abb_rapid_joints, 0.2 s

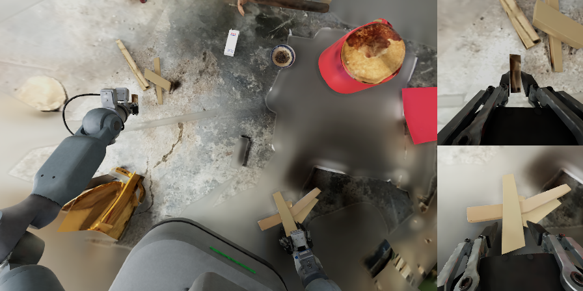R joints -70 34 -33 105 31 -27 18, 195 -174 50, 34 23 -91, 74 -67 11, 65. L joints 79 -44 -24 -70 -69 30 -15, 327 580 31, 35 20 -92, 48 -88 -1, 22. Camera 295 184 1011, 5 2 -100, 47 -88 0
T_ROB_R: MoveAbsJ [-69.8,34.5,-33.4,105.2,30.6,-27.3,18.1], vmax, fine, tool0;
T_ROB_R: g_MoveTo 64.9;
T_ROB_L: MoveAbsJ [79.0,-43.6,-24.3,-69.9,-69.4,29.7,-15.3], vmax, fine, tool0;
T_ROB_L: g_MoveTo 22.0;

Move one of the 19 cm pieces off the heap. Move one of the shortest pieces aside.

T_ROB_R: MoveAbsJ [-69.3,35.7,-33.7,103.1,30.1,-26.7,17.5], vmax, fine, tool0;
T_ROB_R: g_MoveTo 61.7;
T_ROB_L: MoveAbsJ [77.6,-43.4,-21.4,-67.8,-70.5,28.0,-14.7], vmax, fine, tool0;
T_ROB_L: g_MoveTo 0.0;
